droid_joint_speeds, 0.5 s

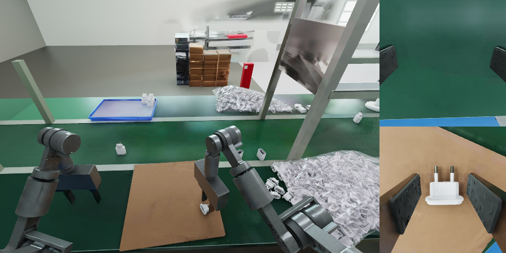R joints 149 -104 -115 -62 17 121 98, 467 -73 36, 0 -1 -100, -90 -44 1, 46. L joints -118 -89 105 -108 -12 135 -22, 472 415 56, -1 -1 -100, 1 -100 1, 94. Torso joints 171. Base. Camera 57 1 710, 81 0 -58, 0 -100 0

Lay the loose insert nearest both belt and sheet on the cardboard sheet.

[0.05, -0.01, 0.02, -0.03, 0.01, 0.08, 0.01, 0.51, 0.00, 0.00, 0.00, 0.00, 0.00, 0.00, 0.00, 0.00, 0.000, 0.000, 0.000, 0.000]
